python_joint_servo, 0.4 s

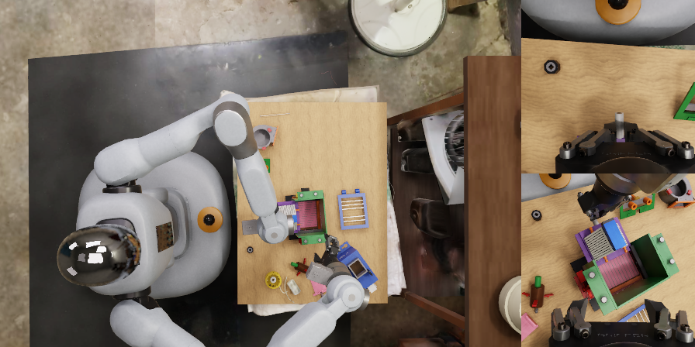R joints 54 60 -95 74 36 32 -69, 545 -97 265, -5 32 -95, 47 84 26, 70. L joints -43 -75 90 -99 -7 -14 62, 403 -15 97, 1 0 -100, 3 100 0, 11. Camera 343 132 1992, 2 1 -100, 99 -12 2
right.servo_j([0.938, 1.043, -1.652, 1.296, 0.631, 0.556, -1.204])
right.gripper.move(0.070)
left.servo_j([-0.755, -1.303, 1.578, -1.731, -0.127, -0.237, 1.081])
left.gripper.move(0.011)

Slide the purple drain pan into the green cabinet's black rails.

left.servo_j([-0.746, -1.306, 1.573, -1.700, -0.125, -0.265, 1.087])
left.gripper.move(0.000)
